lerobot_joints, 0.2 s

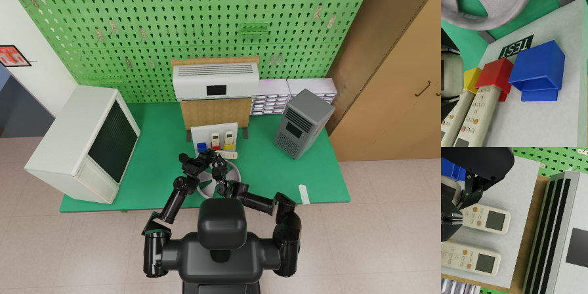R joints -40 -22 81 -88 -31 -4 -63, 558 11 227, 99 12 12, 9 -97 23, 0. L joints -17 17 -26 -99 126 -3 47, 581 45 199, 70 -52 -49, 53 -8 84, 46. Camera -94 -1 1394, 52 0 -86, 0 -100 0
{"right_j1.pos": -40.1, "right_j2.pos": -22.5, "right_j3.pos": 81.4, "right_j4.pos": -88.1, "right_j5.pos": -31.3, "right_j6.pos": -4.4, "right_j7.pos": -63.5, "right_grip.pos": 0, "left_j1.pos": -17.2, "left_j2.pos": 17.2, "left_j3.pos": -26.0, "left_j4.pos": -99.1, "left_j5.pos": 126.2, "left_j6.pos": -2.7, "left_j7.pos": 47.2, "left_grip.pos": 43}

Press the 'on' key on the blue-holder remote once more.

{"right_j1.pos": -39.5, "right_j2.pos": -23.3, "right_j3.pos": 81.9, "right_j4.pos": -89.3, "right_j5.pos": -30.7, "right_j6.pos": -4.3, "right_j7.pos": -64.2, "right_grip.pos": 0, "left_j1.pos": -17.2, "left_j2.pos": 17.2, "left_j3.pos": -26.0, "left_j4.pos": -99.1, "left_j5.pos": 126.2, "left_j6.pos": -2.7, "left_j7.pos": 47.2, "left_grip.pos": 0}
